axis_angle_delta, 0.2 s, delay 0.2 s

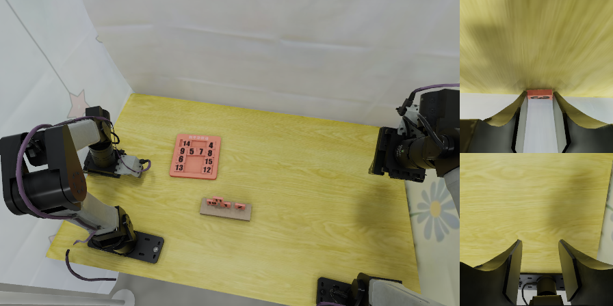R 264 -285 212, 46 3 -89, 2 -100 -2, 45. L 184 490 13, -5 25 -97, -99 -14 1, 29. Camera -86 -3 781, 48 11 -87, 23 -97 0

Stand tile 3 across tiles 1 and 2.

right position: 0.0 0.0 0.0; rotation: -0.19 0.98 -0.05 0.1; gripper: 4.6
left position: 0.0 -2.3 0.5; gripper: 2.0
